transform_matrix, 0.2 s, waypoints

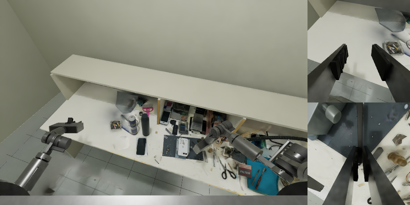R 512 -342 70, 7 4 -100, 51 -86 0, 7. L 635 537 248, 74 2 -67, 1 -100 -1, 37. Base. Camera 62 -1 1114, 66 0 -75, 0 -100 0
right matrix: 0.856 0.513 0.071 0.512 0.511 -0.859 0.043 -0.342 0.083 -0.001 -0.997 0.070; gripper: 0.007
left matrix: 0.671 0.009 0.742 0.635 -0.004 -1.000 0.017 0.537 0.742 -0.014 -0.670 0.248; gripper: 0.037
base: 0.000 0.000 0.000

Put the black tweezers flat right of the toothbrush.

right matrix: 0.856 0.513 0.072 0.512 0.511 -0.859 0.043 -0.342 0.084 0.000 -0.996 0.078; gripper: 0.001
left gripper: 0.036
